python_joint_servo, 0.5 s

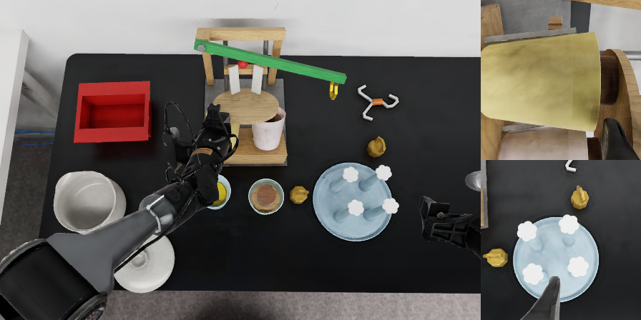R joints -9 51 -45 3 54 -3, 228 -323 327, 54 -7 -84, -12 -99 0, 85. L joints -41 118 -65 -63 -25 -54, 435 21 167, 80 -20 -57, 58 -1 82, 19. Camera 149 -6 859, 28 -1 -96, -2 -100 0
right.servo_j([-0.160, 0.892, -0.778, 0.044, 0.944, -0.047])
right.gripper.move(0.085)
left.servo_j([-0.721, 2.067, -1.130, -1.105, -0.435, -0.942])
left.gripper.move(0.019)

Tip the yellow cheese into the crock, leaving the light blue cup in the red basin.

left.servo_j([-0.861, 1.900, -0.958, -1.352, -0.547, -0.549])
left.gripper.move(0.054)
